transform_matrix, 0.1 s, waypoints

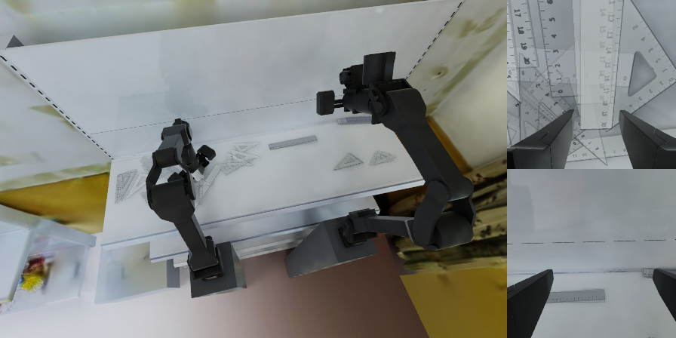R 362 -239 279, 78 -1 -63, -2 -100 0, 86. L 325 248 19, -4 -2 -100, 67 -74 -1, 37. Camera -85 118 754, 47 -10 -87, -21 -98 0
right matrix: 0.631 -0.023 0.775 0.362 -0.018 -1.000 -0.015 -0.239 0.775 -0.004 -0.632 0.279; gripper: 0.086
left matrix: 0.743 0.668 -0.042 0.325 0.668 -0.744 -0.020 0.248 -0.045 -0.013 -0.999 0.019; gripper: 0.037

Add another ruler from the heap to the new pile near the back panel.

right matrix: 0.631 -0.022 0.776 0.362 -0.017 -1.000 -0.015 -0.239 0.776 -0.004 -0.631 0.279
left matrix: 0.740 0.671 -0.044 0.325 0.671 -0.741 -0.022 0.248 -0.047 -0.013 -0.999 0.018; gripper: 0.031
